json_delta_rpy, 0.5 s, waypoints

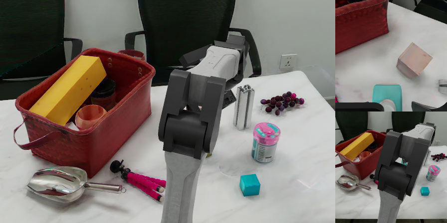R 323 -285 137, 62 7 -78, 14 -99 2, 74. Camera -408 224 821, 70 -38 -60, -48 -88 0

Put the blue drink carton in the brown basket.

{"arm": {"position": {"x": 6.4, "y": 7.8, "z": -24.3}, "rotation": {"roll": 0.8, "pitch": 2.2, "yaw": -1.1}}}
